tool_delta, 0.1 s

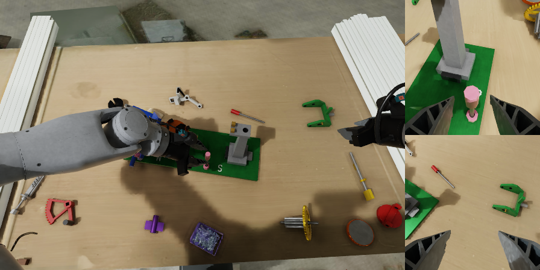R 360 522 290, -22 82 53, 92 0 39, 50. L 4 655 267, 71 70 7, 10 0 -100, 38. Camera 757, 0 89 46, 100 0 0

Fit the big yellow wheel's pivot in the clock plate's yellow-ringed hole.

R500500500500500500501 L500500483500500500501
